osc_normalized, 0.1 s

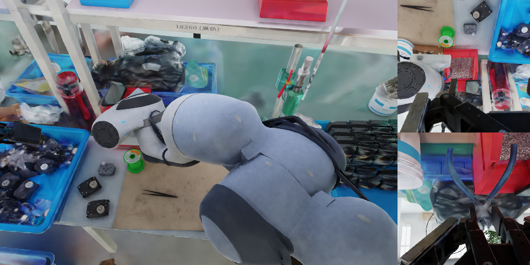R 695 216 188, 85 0 -52, 0 100 0, 26. L 347 361 411, 48 -2 -88, -1 100 -2, 88. Camera 53 -11 811, 63 2 -77, 3 -100 0

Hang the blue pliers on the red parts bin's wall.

[0.014, 0.004, -0.012, 0.000, 0.000, 0.000, 1.00, 0.000, 0.000, 0.000, 0.000, 0.000, 0.000, -0.99]
